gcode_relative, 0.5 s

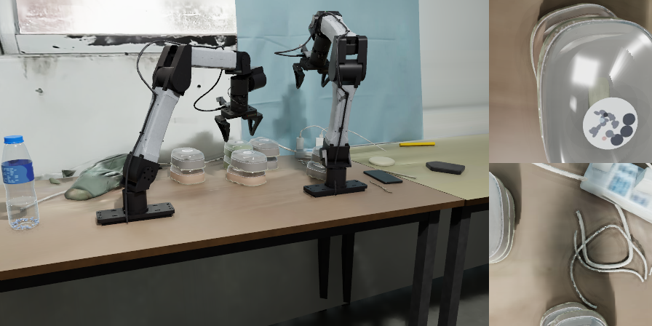R 272 -361 318, 49 -3 -87, -3 -100 2, 98. L 203 -59 165, 21 -6 -97, 18 -98 10, 98. Camera -1132 434 429, 90 -35 -25, -36 -93 0

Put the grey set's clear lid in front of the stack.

T2 G91 G1 X-1.8 Y-11.1 Z-10.5 A0.1 B0.2 C0.5 S98.2
